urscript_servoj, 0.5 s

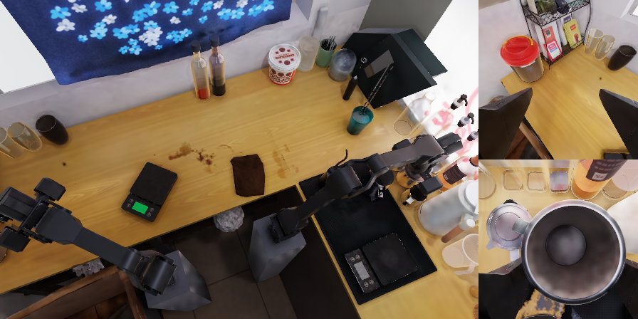R joints -89 120 107 -58 0 -1, 6 -693 117, 0 -33 -94, -100 -2 1, 76. L joints 45 69 74 -44 0 0, 248 461 291, 55 56 -62, 71 -70 -1, 86. Camera -195 17 1143, 40 -15 -90, -36 -93 0
servoj([-1.5588, 2.0936, 1.8629, -1.0041, 0.0018, -0.0120]) # right
rq_move(31) # right
servoj([0.7900, 1.2051, 1.2941, -0.7598, -0.0029, 0.0057]) # left
rq_move(0) # left

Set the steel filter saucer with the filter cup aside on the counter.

servoj([-1.5566, 2.0922, 1.8863, -1.0232, 0.0040, -0.0099]) # right
rq_move(62) # right
